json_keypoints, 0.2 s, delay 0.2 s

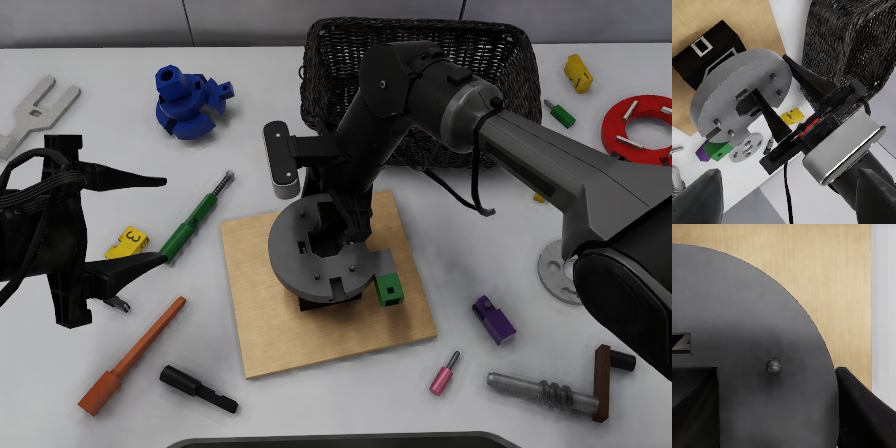R 349 21 91, -9 36 -93, 97 22 0, 46. L 258 160 235, 49 -63 -61, 77 -1 63, 56. Camera -9 9 698, 50 -1 -87, -1 -100 1
{"right": {"points": [358.8, -22.0, 202.4, 316.6, 14.0, 91.1, 380.6, 28.7, 90.9]}, "left": {"points": [200.0, 235.5, 308.2, 287.7, 159.4, 259.6, 228.8, 160.4, 211.3]}}

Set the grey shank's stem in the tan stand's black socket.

{"right": {"points": [360.7, -19.2, 192.6, 340.0, 20.7, 80.9, 359.5, 25.3, 80.7]}, "left": {"points": [200.0, 235.4, 308.3, 288.2, 159.3, 260.1, 228.2, 160.4, 211.0]}}
